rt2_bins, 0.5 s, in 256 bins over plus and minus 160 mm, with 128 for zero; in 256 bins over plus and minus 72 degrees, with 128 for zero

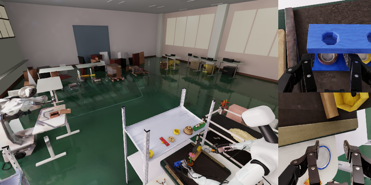R 501 -238 85, 68 35 -65, 71 -8 70, 44. L 552 242 40, 80 -15 -57, -18 -98 1, 51. Camera -117 1122 1421, 79 -45 -42, -49 -87 0

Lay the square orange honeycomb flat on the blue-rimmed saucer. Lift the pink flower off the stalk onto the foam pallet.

0 121 76 115 164 165 74 106 88 108 172 127 129 110 120
